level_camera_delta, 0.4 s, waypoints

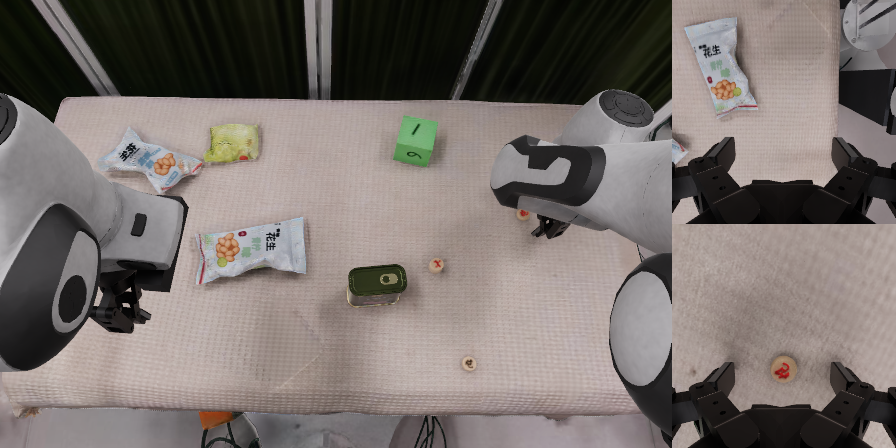R 375 822 364, -1 100 0, 34 0 -94, 85. L -225 574 158, 1 100 -2, -8 -2 -100, 85. Camera 839, 1 93 38, 100 -1 0

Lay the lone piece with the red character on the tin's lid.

R499497497500500499500 L500500500
